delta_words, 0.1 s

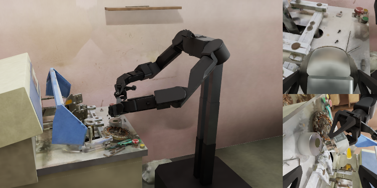R -139 686 1810, 2 34 -94, -13 -93 -34, 80. L -162 724 1659, -47 54 70, 83 0 56, 81. Camera 834, 0 34 94, 100 0 0

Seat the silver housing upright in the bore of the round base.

R right 2 down 15 away 7 tipaway 2 tipright 1 open 1 L right 4 down 12 near 2 tipnear 1 tipright 1 close 41
